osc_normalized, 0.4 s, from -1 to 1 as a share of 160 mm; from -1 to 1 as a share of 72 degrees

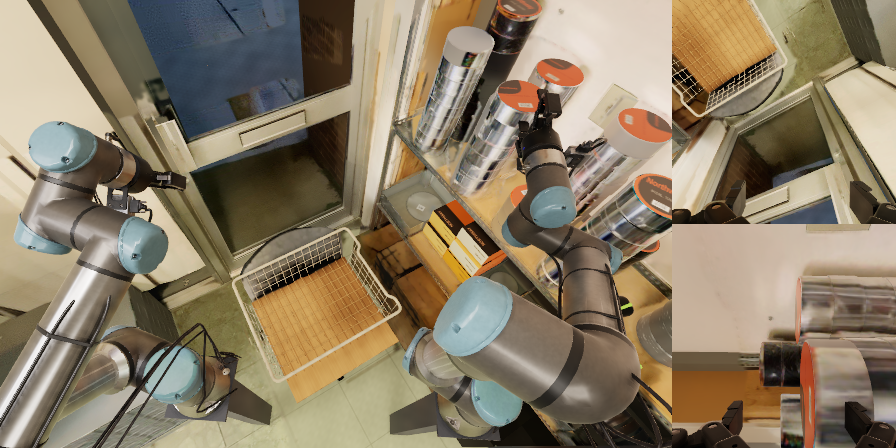R 591 -429 421, 99 -10 0, 0 0 -100, 87. L 369 427 314, 47 1 -88, -3 100 0, 88. Camera -119 11 966, 54 1 -84, 6 -100 2

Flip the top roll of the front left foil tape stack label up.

[0.079, -0.008, 0.013, 0.000, 0.000, 0.000, -0.99, 0.000, 0.000, 0.000, 0.000, 0.000, 0.000, -1.00]
